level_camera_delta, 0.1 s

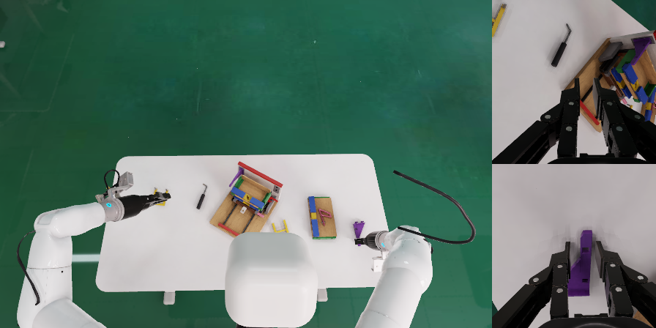R 491 1378 384, -2 96 27, -100 0 -9, 27. L -273 1137 472, 44 76 49, 77 -59 23, 15. Camera 1393, 1 88 47, 100 -1 0

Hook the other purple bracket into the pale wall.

R498501500500500500473 L500500500500500500501
